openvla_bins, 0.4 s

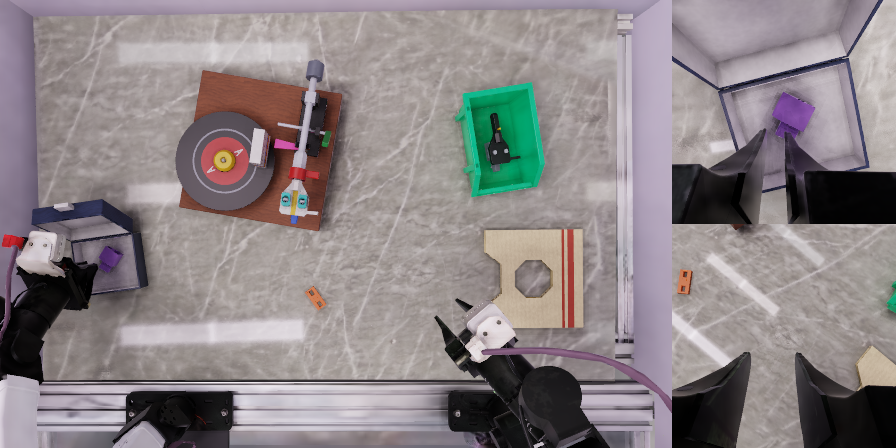R 172 134 667, -53 -63 57, 77 -64 0, 37. L -446 76 795, 9 -65 75, 99 11 -1, 14. Camera 856, -1 0 -100

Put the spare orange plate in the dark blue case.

128 128 128 128 128 128 112 141 131 112 123 129 121 39
